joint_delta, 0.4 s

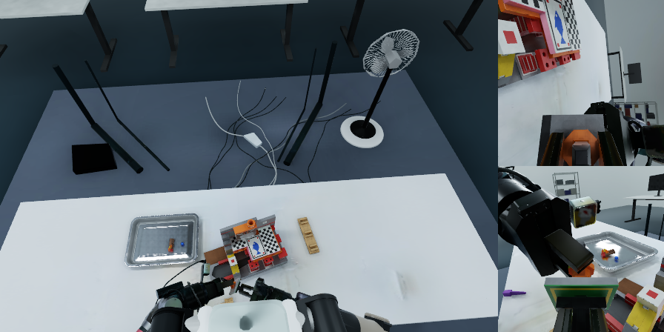R joints -7 -49 52 -120 1 -13 -72, 176 10 178, 40 91 -10, 91 -41 -9, 14. L joints 11 48 -16 -135 88 32 81, 199 66 193, 34 -87 -35, -8 -40 91, 28. Camera -96 -14 1426, 57 -3 -82, -8 -100 -2

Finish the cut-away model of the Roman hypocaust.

R500500499500500500500486 L501499497500497499499515
